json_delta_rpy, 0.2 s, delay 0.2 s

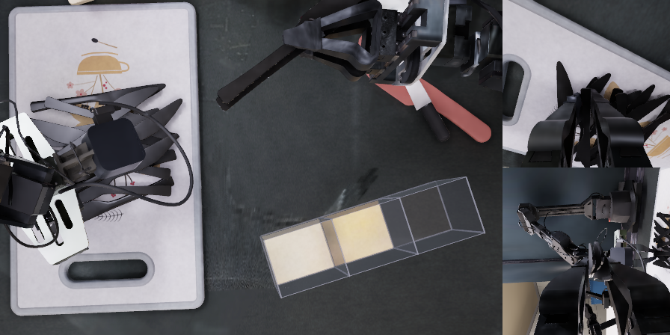R 31 -50 220, 12 99 0, 0 0 -100, 10. L -101 206 30, 0 -1 -100, 89 46 0, 10. Camera -116 -2 709, 7 -2 -100, 0 -100 2

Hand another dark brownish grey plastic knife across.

{"right": {"grip": 0.00}, "left": {"position": {"x": 3.3, "y": -0.4, "z": 20.5}, "rotation": {"roll": 0.2, "pitch": 0.0, "yaw": 0.9}, "grip": 0.04}}
